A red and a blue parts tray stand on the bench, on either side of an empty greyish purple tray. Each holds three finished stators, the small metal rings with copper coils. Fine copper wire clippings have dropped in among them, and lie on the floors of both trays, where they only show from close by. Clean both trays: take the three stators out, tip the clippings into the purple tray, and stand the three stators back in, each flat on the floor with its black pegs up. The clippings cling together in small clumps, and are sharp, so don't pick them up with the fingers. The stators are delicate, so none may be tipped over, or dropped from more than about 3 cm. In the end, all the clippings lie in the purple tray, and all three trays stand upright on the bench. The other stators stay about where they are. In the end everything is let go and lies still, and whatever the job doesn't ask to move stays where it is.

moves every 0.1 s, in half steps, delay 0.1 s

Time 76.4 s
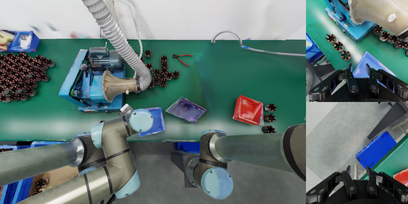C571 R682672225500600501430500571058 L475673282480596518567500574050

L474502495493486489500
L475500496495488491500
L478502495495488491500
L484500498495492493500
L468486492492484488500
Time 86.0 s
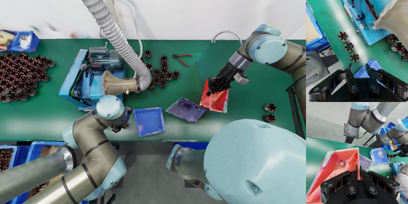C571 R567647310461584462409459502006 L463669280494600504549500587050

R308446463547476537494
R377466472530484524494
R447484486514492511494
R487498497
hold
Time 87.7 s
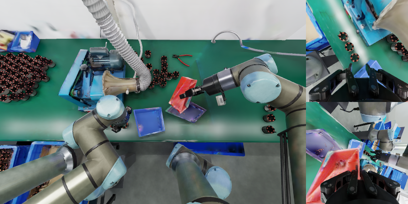C571 R535638304425566495441429462006 L463669280494600504549500587050

R520502485518500522494
R521506483520500523494
R524506483520500523494
R524508486517500524494
R522510485517500524494
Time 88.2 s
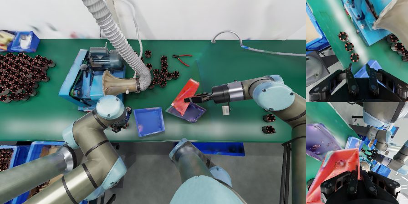C571 R539639300415553502453426453006 L463669280494600504549500587050

R524512483519502525494
R516508490512502514494
R516504490510500513494
R518502486510500513494
R528502481515500520494
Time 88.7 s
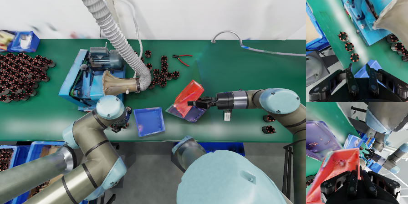C571 R543640297408539507463425445006 L463669280494600504549500587050

R525502481514500518494
R516500490508500512494
R513502490508500509494
R516504490508500509494
R518504486510500513494
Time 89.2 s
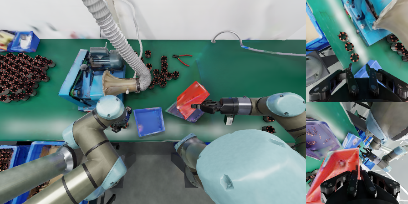C571 R547641294405528510472426438006 L463669280494600504549500587050

R517504488508500512494
R514504488508500512494
R513504490508500509494
R509502492507500508494
R511502493505500507494
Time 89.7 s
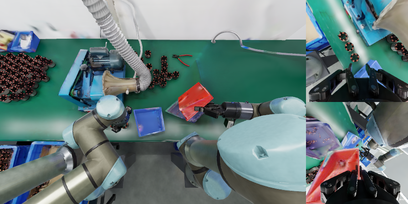C571 R551642292403519512478429433006 L463669280494600504549500587050

R511502493504500508494
R511504493505500507494
R508502493503500505494
R507502495503500505494
R507502495503500505494
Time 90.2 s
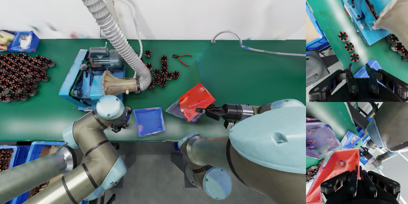C571 R553642290402513512482430431006 L463669280494600504549500587050

R507502495503500505494
R507502495
R505502497502500504494
R505502497
R505502497505500504494
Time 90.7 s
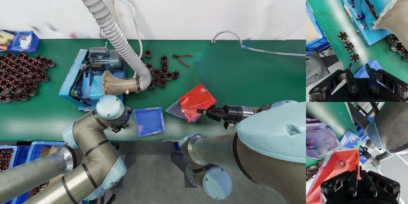C571 R554643289401510512484431430006 L463669280494600504549500587050

R504500495
R504502495505500504494
R505502497
R505502497502500504494
R505500497502500504494
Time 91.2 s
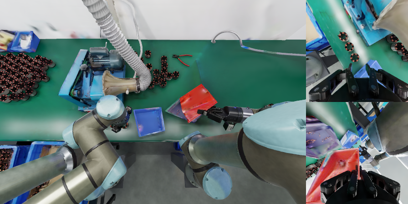C571 R555644289401508512486432428006 L463669280494600504549500587050

R505500497
R505500497503502502494
R504500498
hold
hold
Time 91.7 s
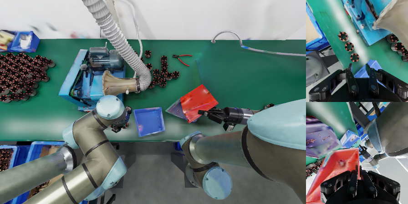C571 R555644288401506513486433427006 L463669280494600504549500587050

hold
R512482517487502490494
R522464533475502480494
R526460541465504470494
R523470536465504470494
R520478533465506470494
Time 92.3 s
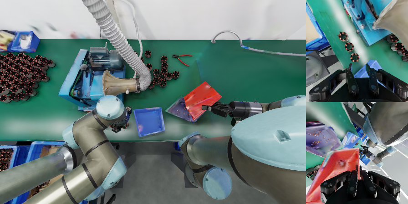C571 R559638293403520513477425438006 L463669280494600504549500587050

R521478532467506471494
R519480531465506470494
R521480532465504470494
R521480532465504470494
R522478530467504471494
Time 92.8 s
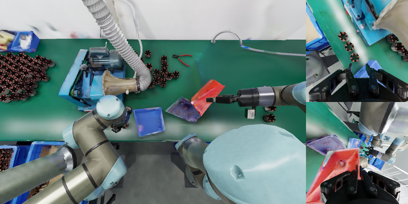C571 R564633301412547507454419464006 L463669280494600504549500587050

R520478529465506470494
R520478529465506470494
R521478532465506470494
R522478530467504471494
R521478532464504471494
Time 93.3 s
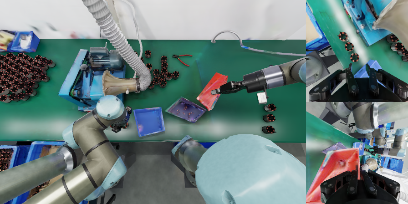C571 R569629307424565496436424486006 L463669280494600504549500587050

R522478530464504471494
R514486521476504481494
R507494508492502491494
hold
hold
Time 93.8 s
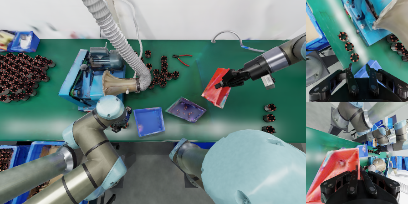C571 R572626312434574485425434501006 L463669280494600504549500587050

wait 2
R510508500496500499494
R538534497483502492494
R577570492465504483494
R617602488448506472494
R648628484437508463494
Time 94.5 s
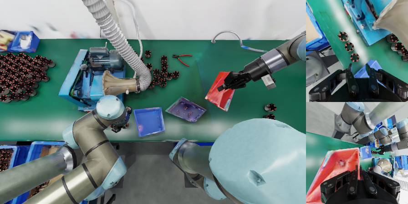C571 R583636310441576472420442514006 L463669280494600504549500587050

R667644482434508455494
R675654478434508448494
R674650477438504443494
R661642477445504444494
R639624482456502450494
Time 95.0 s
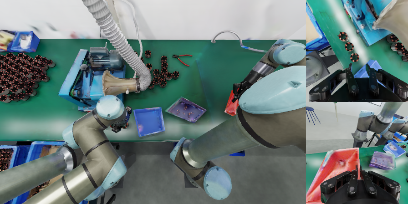C571 R622670306469571437407492536006 L463669280494600504549500587050

R605598486467500461494
R567562492480498474494
R531526496492500488494
R507506501
hold
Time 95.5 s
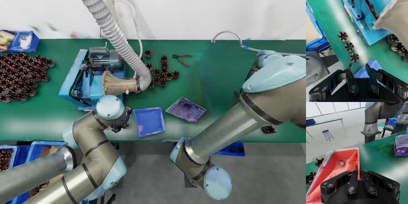C571 R636683304482565427408515536006 L463669280494600504549500587050

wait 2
R500504500
R500506500
R500506500
R500506500
R500506500
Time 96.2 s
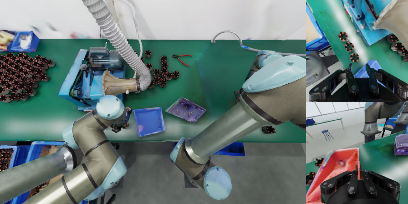C571 R636683304482566427408515536006 L463669280494600504549500587050

R500508500
R500506500
R498508499
R498506499
R498508499
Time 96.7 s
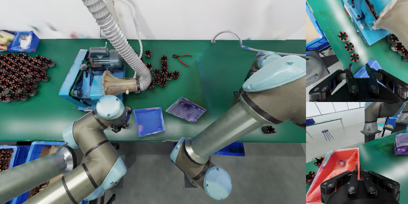C571 R636685304482566427408515536006 L463669280494600504549500587050

R500506500
R500506500
hold
hold
hold
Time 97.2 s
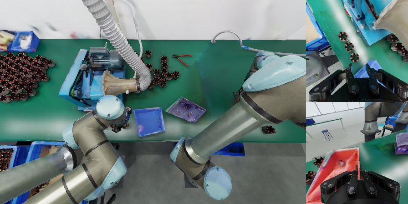C571 R636686304482565427408515536006 L463669280494600504549500587050

hold
R498500499500498500540
R498500499500498500540
R500500500500500500540
R502498501500500500533
R502478501500500500521
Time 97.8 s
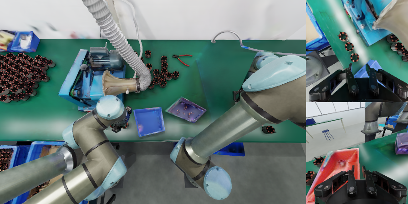C571 R636686304482565426408515535035 L463669280494600504549500587050

R501460498500500500509
R500440500
R500436500
R524438501514498498500
R550442504528494497500
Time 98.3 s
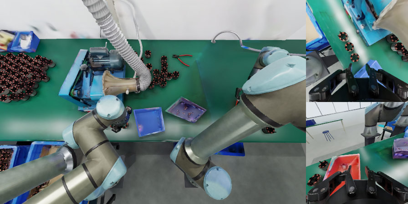C571 R636676304482566427408515535050 L463669280494600504549500587050

R556464503532494495500
R543486501527494495500
R533502500521496496500
R528500500520496498500
R530500501518496496500
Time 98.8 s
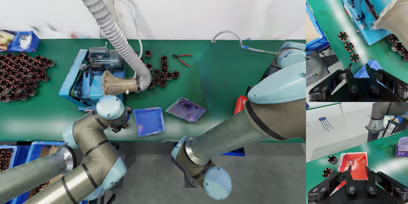C571 R646670304488580441407510534050 L463669280494600504549500587050

R530500501520496498500
R534500502520496498500
R528500500518498499500
R528500500518496496500
R530500501520496498500
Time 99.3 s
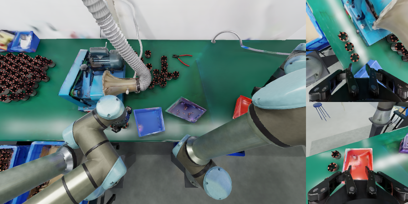C571 R654670305491589455406507533050 L463669280494600504549500587050

R534500502521496496500
R530500501520496498500
R528500500518496496500
R530500501520496498500
R534500502520496498500
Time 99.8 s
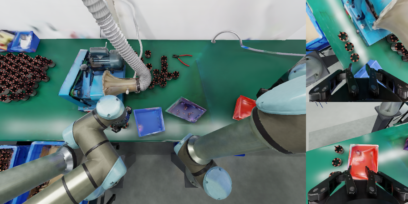C571 R661671305495595469405505530050 L463669280494600504549500587050

R529500502520496498500
R529500502518496496500
R530500501520496498500
R533500500520496498500
R528500500520496498500
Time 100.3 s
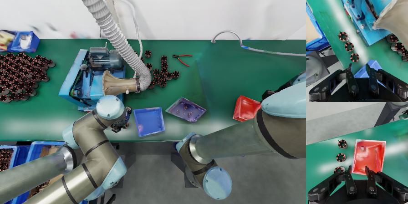C571 R667671306497598482404502528050 L463669280494600504549500587050

R530500501518498496500
R532500502518496496500
R534500502520496498500
R527500501517496498500
R527498498511498499500
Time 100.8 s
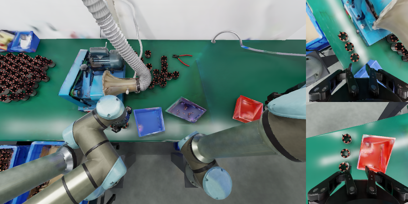C571 R674671306499600497403500525050 L463669280494600504549500587050

R526498500
R528500500
R524502501
R521502499
R513500500
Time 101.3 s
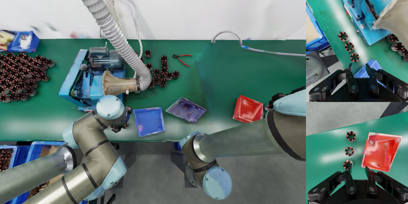C571 R680670306500600501403500525050 L463669280494600504549500587050

R534484499
R554468499
R548472500
R518490499
hold
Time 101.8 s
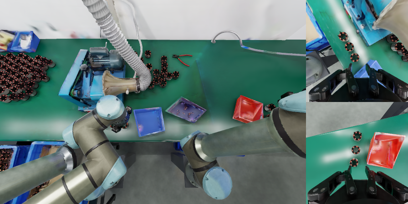C571 R688666306500600501403500525050 L463669280494600504549500587050

hold
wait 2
R507512501500500500516 L494510498501498498516
R512522501500500500516 L490518497500498497516
R516530500499500502515 L484526498498496496515
R517528501 L486524499
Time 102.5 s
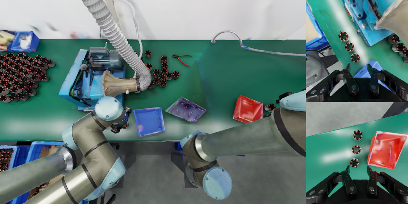C571 R689669307500600500403500525066 L461671279495600504548499588066

R513520500 L491518498
R510520500 L492518497498498499500
R511522499 L491520498497496498500
R511532499 L487526497498494496500
R511532499 L488526499498496496500
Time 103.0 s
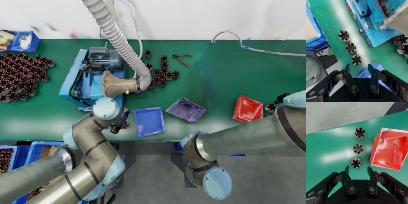C571 R691674307499600500403499525066 L459675279497600502545500589066

R508522499 L491518498
R507522498 L494518498498498499500
R504526498 L496520499498496499500
R504530498 L494526498497496498500
R504528498 L494524501497496498500
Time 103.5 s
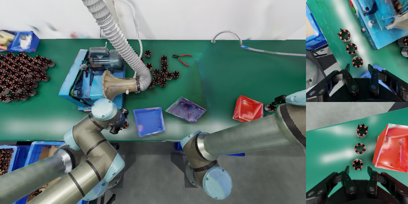C571 R693681307499600500403499525066 L457681279499600501543500591066

R504524498 L494520498
R503522500 L496520499
R500520500 L498518499
R500520500 L500520500
R498518499 L500516500
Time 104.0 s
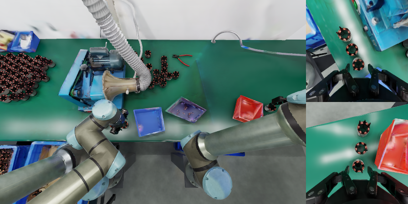C571 R694685307499600500403499525066 L456685279499600500542500591066

R500516500 L500516500
R500514500 L500514500
R500514500 L498514499
R498512499 L498510499
R498510499 L500510500
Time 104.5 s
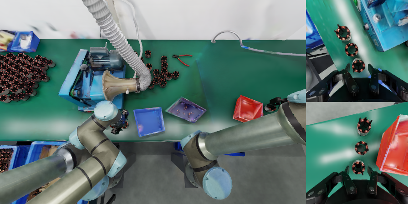C571 R694688307499600500403499525066 L456688279499600500542500591066

R501510498 L500508500
R500510500 L501508498
R500510500 L500508497
R498508499 L500508500
R500506500 L500508500
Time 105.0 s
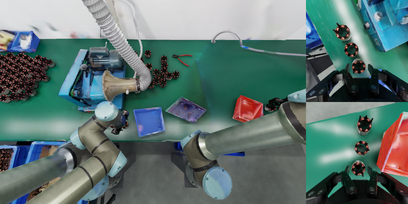C571 R694690307499600500403499525066 L456690278499600500542500591066

R500506500 L500506500
R501506498 L500506500
R501506498 L500506500
R500508500 L500506500
R500508500 L498506499
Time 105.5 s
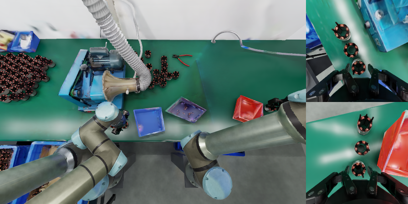C571 R693691307499600500403499525066 L456691279499600500542500591066

R500508500 L498506499
R498506499 L498506499
R498508499 L500506500
R500504500 L500504500
R500504500
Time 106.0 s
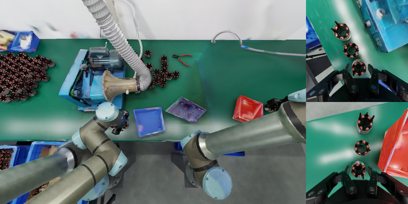C571 R693693307499600500403499525066 L456692279499600500542500591066

hold
hold
hold
R500500500500500500469 L501500498501498498469
R500500500500500500469 L500500500501498498469
R500500500500500500470 L500500500500500500469
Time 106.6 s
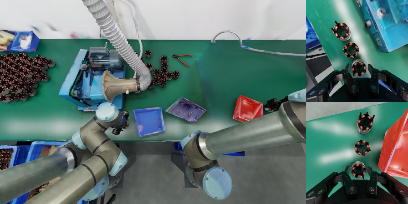C571 R693693307499600500403499525051 L456692278500600500541500591051

R500500500500500500484 L500500500500500500484
R500478500500500500486 L500468497500500500485
R500456500500500500486 L502446501500500500485
R503424500501500498486 L502406501500500500485
R503410500 L502396501
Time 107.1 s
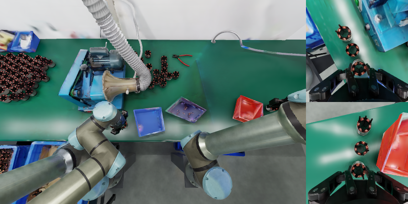C571 R693687306499600500403499525049 L456684278499600499541501591050

R478414503 L526404505501484498490
R453428504500496500490 L549428508501468498490
R447460506 L549466508500466500490
R459480503500494500490 L532484505500476500490
R468496502 L519500502500484500490
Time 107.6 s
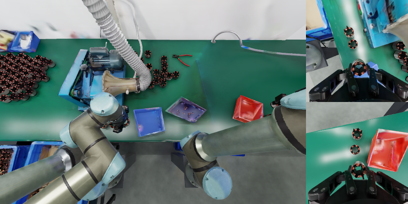C571 R686674307499600500403499523049 L463670279500600500527500596050

R480494502 L515498504501490498490
R479494504501498498490 L515498504500490500490
R476494504501496498490 L516498502500490500490
R466494504 L520498503500486500490
R479494504 L513500503501490498490
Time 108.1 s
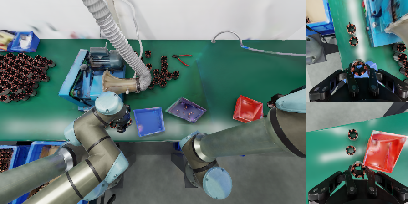C571 R680673307500600500402500521049 L466670280499600500517501598050

R478494503500496500490 L515498504501490498490
R475494503 L518498504500488500490
R468494502500494500490 L520500503500486500490
R478496503 L515500504500490500490
R482494504 L513500503501492498490
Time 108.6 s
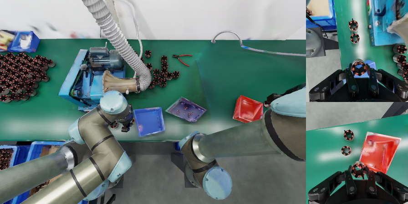C571 R674673308499600500402499518049 L470670280500600500508500600050

R480494502 L512500501500490500490
R478494503 L516498502500488500490
R478496503500498500490 L516498502500490500490
R485496503 L512498501500494500490
R465480503 L533482506501496498490
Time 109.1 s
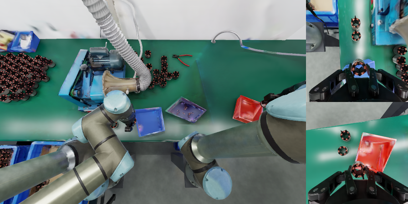C571 R670672308499600500401499517049 L472670281499600499501501600050

R445464505 L554466509501496498490
R453468504 L547470509
R480486502 L520488503
hold
hold
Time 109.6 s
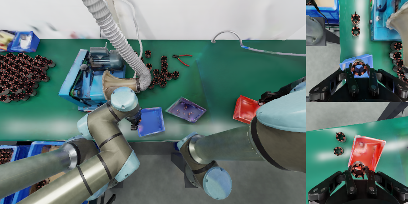C571 R663668309499600500401499516049 L479666282500600500499500600050

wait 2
R494508501 L509508502
R489518501 L516516502
R484528500 L520524503
R486524502 L517520501
R486526502 L514522501
R488526503 L514524501
